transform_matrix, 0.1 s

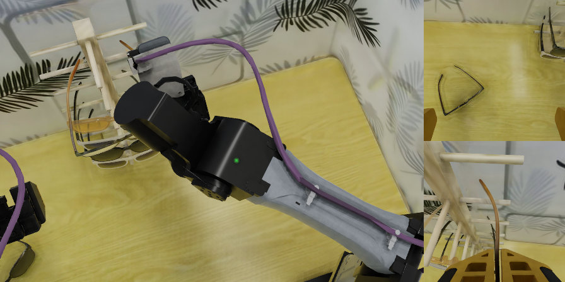R 362 9 357, 82 9 -56, 8 -100 -4, 1. L 269 280 315, 48 2 -88, 4 -100 -1, 93. Camera 43 26 1056, 29 -10 -95, -32 -95 0
right matrix: 0.566 0.082 0.820 0.362 0.017 -0.996 0.088 0.009 0.824 -0.036 -0.565 0.357; gripper: 0.001
left matrix: 0.877 0.036 0.479 0.269 0.028 -0.999 0.023 0.280 0.480 -0.006 -0.877 0.315; gripper: 0.093

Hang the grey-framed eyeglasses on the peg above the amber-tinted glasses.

right matrix: 0.555 0.085 0.827 0.381 0.015 -0.996 0.092 0.017 0.831 -0.039 -0.554 0.360; gripper: 0.000
left matrix: 0.877 0.035 0.479 0.268 0.028 -0.999 0.022 0.280 0.480 -0.006 -0.877 0.315
